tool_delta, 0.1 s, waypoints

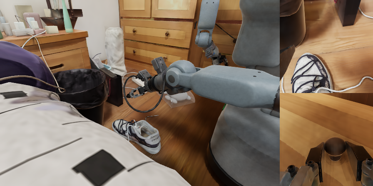R 622 370 998, 72 70 2, -62 62 48, 29. L -27 358 628, -56 59 58, 72 0 69, 101. Camera 580, 0 49 87, 100 0 0

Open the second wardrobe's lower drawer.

R506502498499500501471
